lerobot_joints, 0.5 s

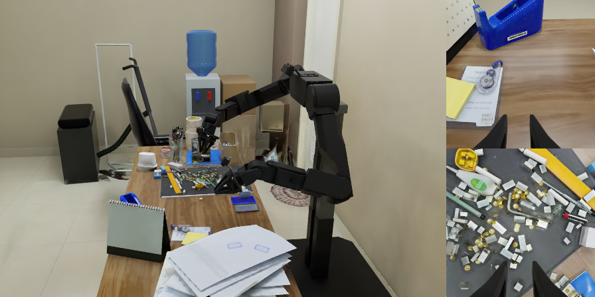R joints -51 43 68 -97 -57 4 59, 472 -148 126, 34 32 -89, 81 -58 10, 22. L joints -2 -34 -6 110 32 14 -42, 434 326 135, 86 -3 -50, -3 -100 1, 20. Camera 533 1733 824, -8 -94 -34, -100 9 0
{"right_j1.pos": -51.4, "right_j2.pos": 43.4, "right_j3.pos": 68.0, "right_j4.pos": -96.5, "right_j5.pos": -56.9, "right_j6.pos": 4.3, "right_j7.pos": 59.4, "right_grip.pos": 22, "left_j1.pos": -1.8, "left_j2.pos": -33.9, "left_j3.pos": -6.5, "left_j4.pos": 110.5, "left_j5.pos": 31.7, "left_j6.pos": 14.0, "left_j7.pos": -42.0, "left_grip.pos": 20}

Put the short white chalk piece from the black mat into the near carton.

{"right_j1.pos": -48.8, "right_j2.pos": 32.1, "right_j3.pos": 68.3, "right_j4.pos": -97.8, "right_j5.pos": -51.6, "right_j6.pos": -11.9, "right_j7.pos": 62.6, "right_grip.pos": 23, "left_j1.pos": -1.8, "left_j2.pos": -33.9, "left_j3.pos": -6.5, "left_j4.pos": 110.5, "left_j5.pos": 31.7, "left_j6.pos": 14.0, "left_j7.pos": -42.0, "left_grip.pos": 20}
